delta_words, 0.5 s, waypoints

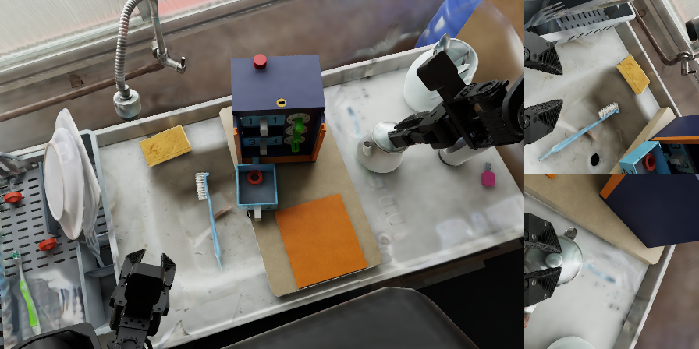R 288 741 374, -32 89 33, 72 1 69, 20. L -215 758 111, -9 68 72, 94 30 -16, 33. Camera 874, 0 94 35, 100 0 0

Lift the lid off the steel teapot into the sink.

R right 18 up 24 near 81 tipaway 1 close 12 L left 144 up 18 near 45 tipnear 5 ccw 14 tipright 6 open 1
